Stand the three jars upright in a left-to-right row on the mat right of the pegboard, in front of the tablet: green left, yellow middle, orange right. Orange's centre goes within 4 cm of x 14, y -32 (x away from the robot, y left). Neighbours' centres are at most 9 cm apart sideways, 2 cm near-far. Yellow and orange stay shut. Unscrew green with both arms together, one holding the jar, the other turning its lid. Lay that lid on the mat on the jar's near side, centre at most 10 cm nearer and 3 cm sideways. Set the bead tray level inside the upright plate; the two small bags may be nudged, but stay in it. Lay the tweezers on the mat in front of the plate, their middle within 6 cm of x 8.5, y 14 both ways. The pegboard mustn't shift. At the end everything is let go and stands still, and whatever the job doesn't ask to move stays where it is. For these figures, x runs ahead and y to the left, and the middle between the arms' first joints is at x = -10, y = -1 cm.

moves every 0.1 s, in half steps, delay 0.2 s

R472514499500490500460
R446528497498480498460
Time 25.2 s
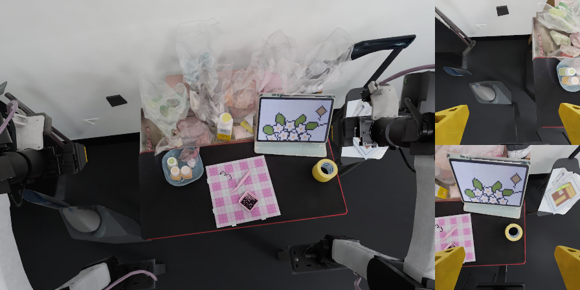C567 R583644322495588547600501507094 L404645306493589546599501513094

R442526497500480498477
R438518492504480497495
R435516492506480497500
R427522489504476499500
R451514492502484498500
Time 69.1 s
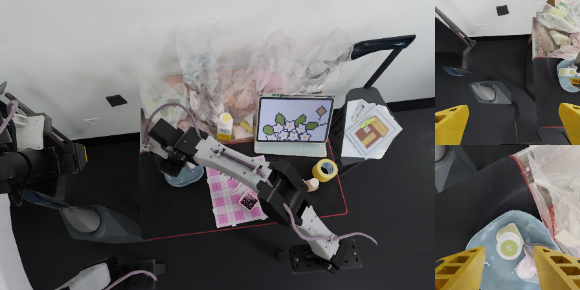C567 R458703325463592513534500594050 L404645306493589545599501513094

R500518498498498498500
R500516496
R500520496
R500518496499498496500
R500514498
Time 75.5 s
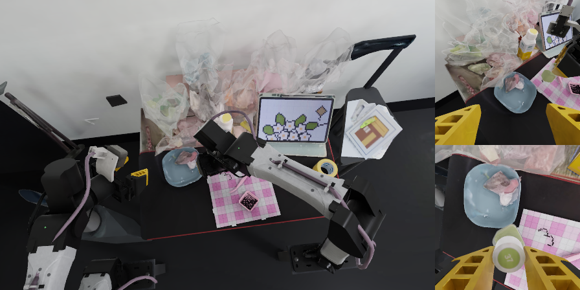C567 R491689316464591518589528537028 L445667308554551567582485445068

R558488489478556517490 L590548477515542478500
R558488489478556517490 L588554475511542479500
R558488489478556515490 L584558476508542481500
R554490491478552515490 L582562476506542483500
R552492490478548513490 L580564474506542483500
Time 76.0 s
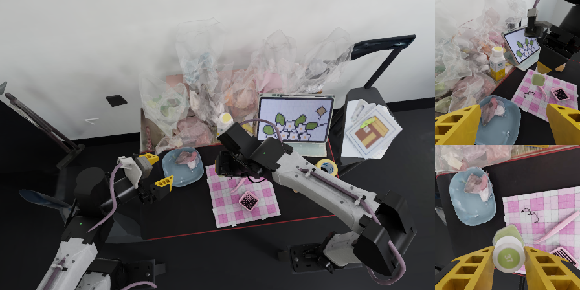C567 R504687313464591519593537502028 L463673307577528557562492422068

R533496492485534510490 L578560473508542483500
R517498494489522507490 L576562475506542485500
R504500497493512505490 L571560477501536488500
R504502499494508503490 L569556480499530492500
R504502499496504503490 L573540493497520496500
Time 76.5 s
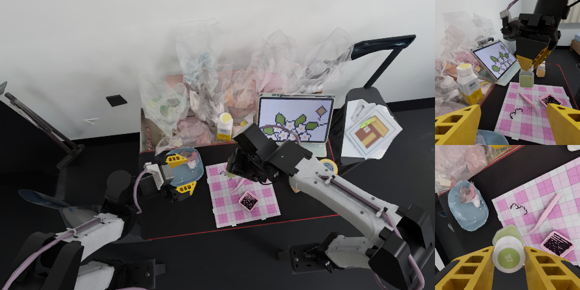C567 R511686311463591520589541478028 L481683306593509536536501407068

R502500498496504503490 L581528510496510498500
L557510515
L551506525
L555506529502494498500
L547504526
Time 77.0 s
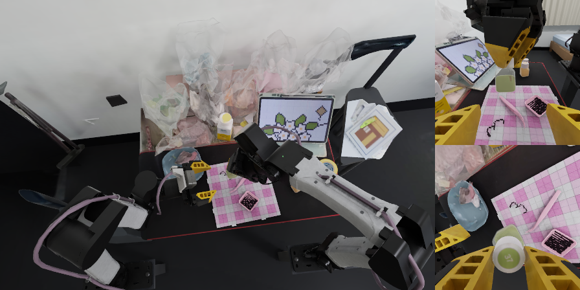C567 R512686311463591519588541476028 L494690304597508524525498403068

L539502525502494498500
L537500525502494498500
L541498523
L538500521
L530502520
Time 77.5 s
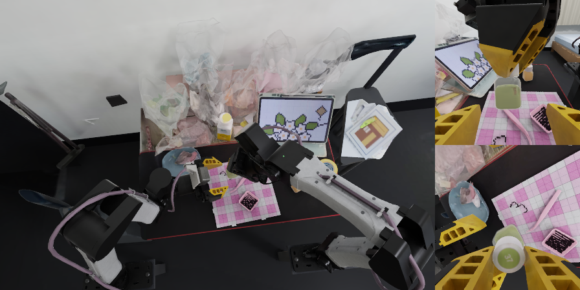C567 R512686311462591519588542475028 L503691307597507525525499403068

L520504517
L516504514
L519504512
L523504513
L523504513
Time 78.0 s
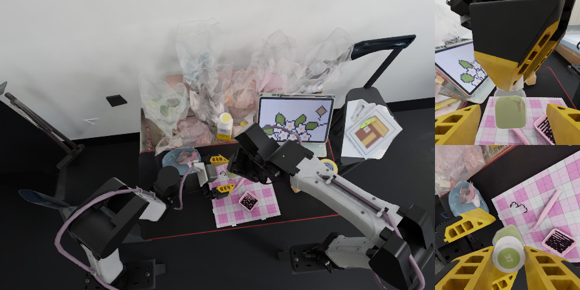C567 R512686311462591519588542475028 L507691309596507526526500403068

L521504513
L517504512
L511504509
L507504509
L507504507
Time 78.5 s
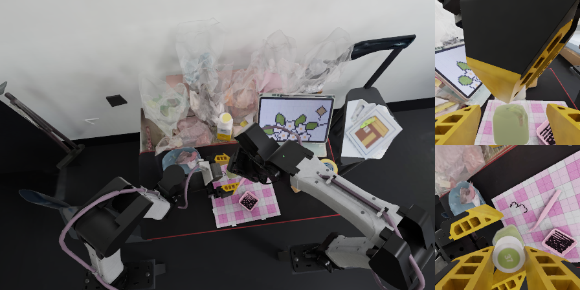C567 R512686311462591519588542475028 L510691310596507526526500403068

L505504507
L507504507
L505502507
L503502504
hold
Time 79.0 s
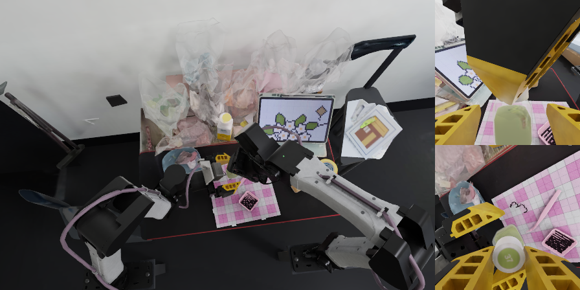C567 R512686311462591519588542475028 L511691310596507526527499404068

hold
hold
hold
hold
L500498500500500500460
L500498500500500500460
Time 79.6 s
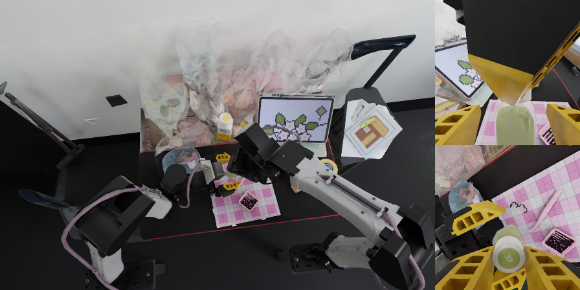C567 R512686311462591519588542475028 L511692311596508527527499404068

L500498500500500500474
L498498500500500500489
L498498500500500500490
L498498500500500500490
hold
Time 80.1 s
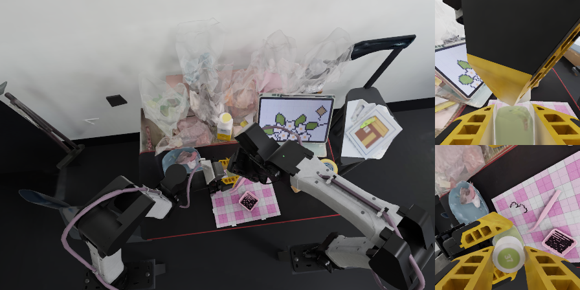C567 R512686311462591519588542475028 L511692311596508527527499404032

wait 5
R500500500508486501490
R502500500516472502490
R502498502522458505490
R500494502526450503490
R500494502528446503490
R500494502528446503490
R500494502530446506490
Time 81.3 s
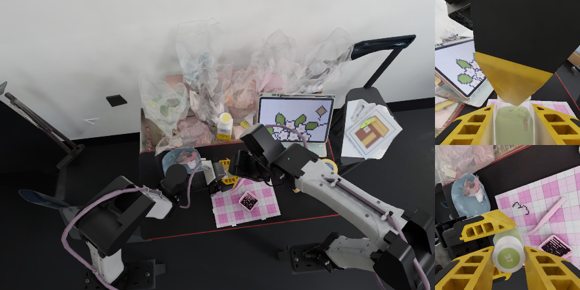C567 R512686311456588519589546494028 L512692310596508526527498404032

R500494502530446506490
R500494502530446504490
R500494502530446504490
R500494502530446504490
R500494502530446506490
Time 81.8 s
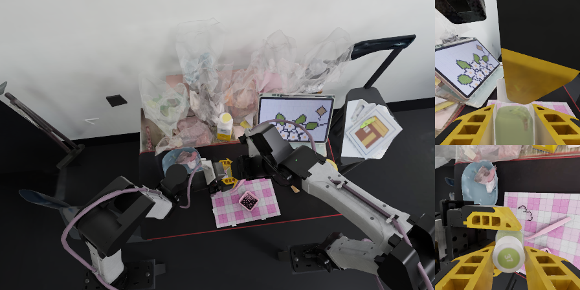C567 R512686311447583517583548528028 L512692310596508526527498404032

R500494504530446506490
R501494504532446506490
R501496504532446506490
R501498504532446506490 L500506500
R501500506530448506490 L498508502
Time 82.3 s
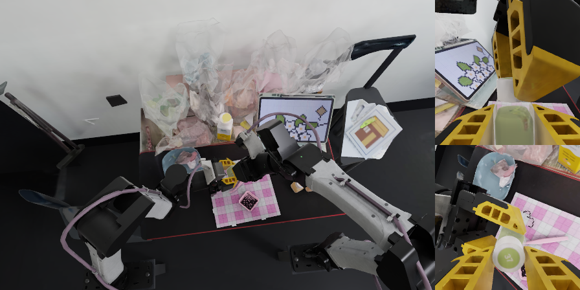C567 R512685311439578511567544559028 L512691310596507526526499404032

R501502506530448506490 L498510502
R499504506528448505490 L498512502
R499504506528448503490 L498512502
R497504508528446503490 L498508502
R495502511528446503490 L498508502
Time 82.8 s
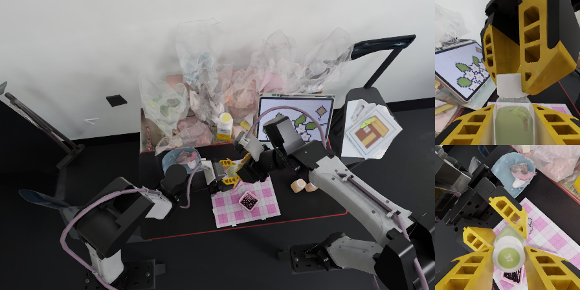C567 R512684311432573503540533585028 L512691310596507526526499403032

R495502511528446505490 L498506504
R495504511529446508490 L498506504
R493502511529446508490 L498502504
R493502511529446508490
R493500511521462507490
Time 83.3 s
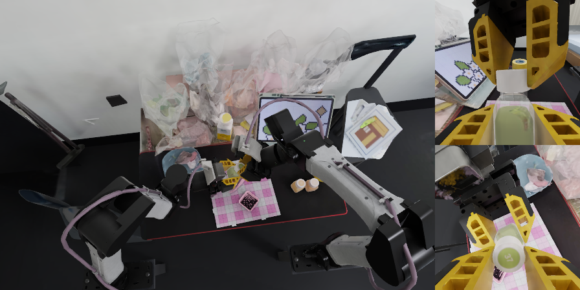C567 R513684311431572492510520597028 L512692310596508525525498403032

R493498511515476506490
R497494512508486503490
R499492512504492502490
R501488512
R501486512
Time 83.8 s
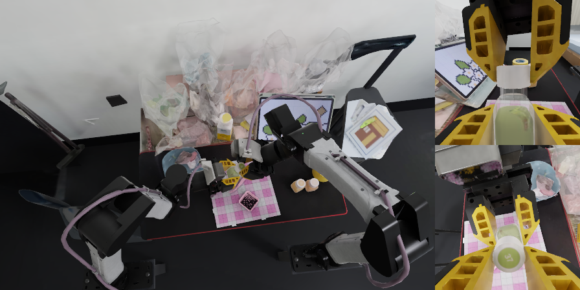C567 R513683312431571488495511599028 L512692310596508525526498403032

R499488512
R496484514 L504498497
R496480516 L507498493
R496476518 L507498493
R496474518503498504490 L507498493
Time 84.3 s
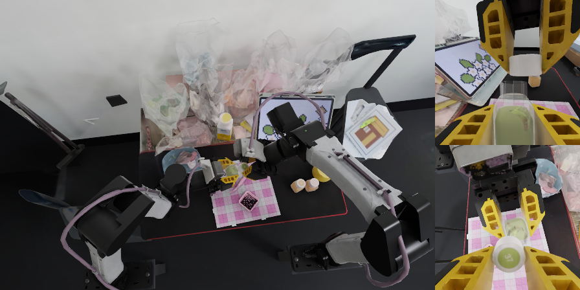C567 R515682311432572486494513599028 L511692311596508528528498404032

R494480517503498504490 L507498493
R492484517503498504490 L505498495
R490486515503496504490 L502498496
R490486515503496504490 L502498496
R490488515503498504490
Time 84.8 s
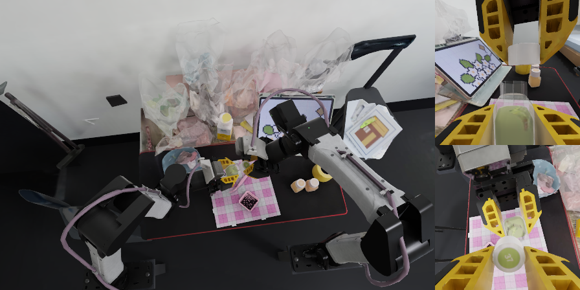C567 R516680312432572486494513599028 L511692311596508528528498404032

R490490515503498504490
R491494511
R493498507
R496500503
R496498501
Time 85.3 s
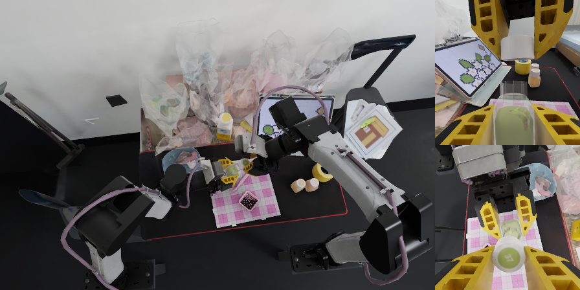C567 R515679313432572487493511599028 L511692311596508528528498404032

R498498502
hold
hold
hold
R517498492499512496490
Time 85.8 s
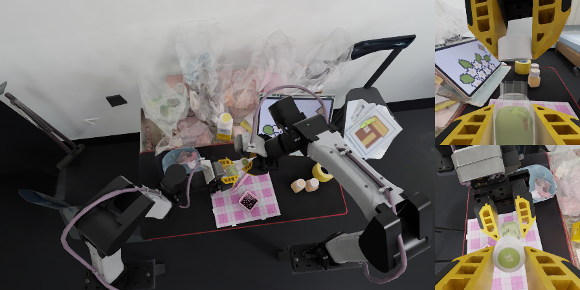C567 R515678313431571487493512599028 L511692311596508528528498404032

R536496484497524492490
R556500471494536483490
R570508458491546479490
R574526457489552474490
R573544461487556474490
R573558463487558472490
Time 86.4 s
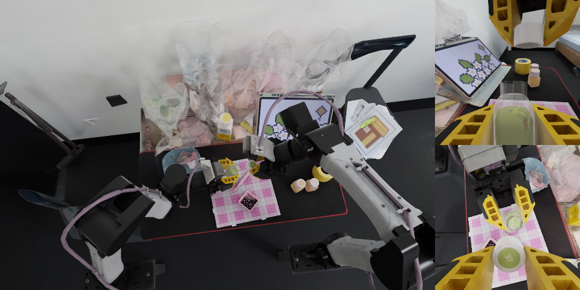C567 R521677310433574497508511599028 L511692311596508528528498404032

R573564463485558472490
R575566463485558472490
R575566463487560472490
R575566463489560472490
R575564463489560472490
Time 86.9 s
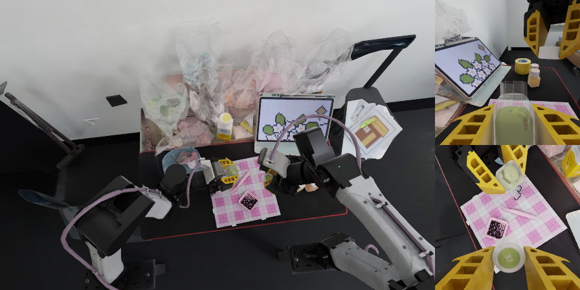C567 R533685303445583512539513591028 L511692311596508527528498404032

R575564465489558472490
R575566465489558472490
R571570462490558470490
R569572460490558470490
R563582465491550475490
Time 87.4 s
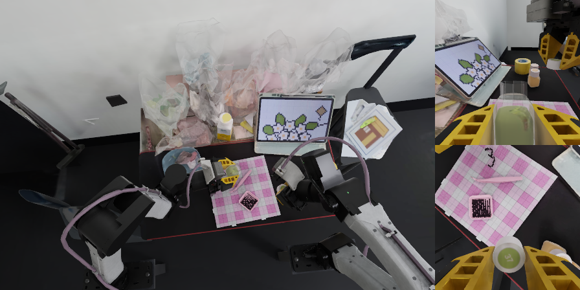C567 R547695296464590524571509570028 L511692311596508527528498404032

R556586473493542479490
R547580478496530483490
R534556482498520486490
R526548485499512490490
R519546490501510492490
